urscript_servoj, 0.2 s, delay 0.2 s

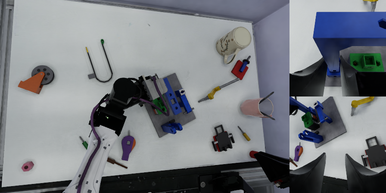R joints -45 37 58 -73 -53 -13, 166 -288 247, 83 30 -48, 4 -87 -48, 32. L joints -23 105 58 29 42 12, 402 18 126, 39 -89 -23, -92 -40 0, 20. Camera 297 199 700, 12 -23 -97, -2 -97 23
servoj([-0.7916, 0.6525, 1.0073, -1.2704, -0.9260, -0.2242]) # right
rq_move(155) # right
servoj([-0.4036, 1.8412, 1.0063, 0.5117, 0.7291, 0.2070]) # left
rq_move(193) # left

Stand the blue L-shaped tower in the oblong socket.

servoj([-0.7915, 0.6525, 1.0073, -1.2731, -0.9260, -0.2242]) # right
rq_move(153) # right
servoj([-0.4070, 1.8518, 0.9988, 0.5213, 0.7218, 0.2183]) # left
rq_move(255) # left
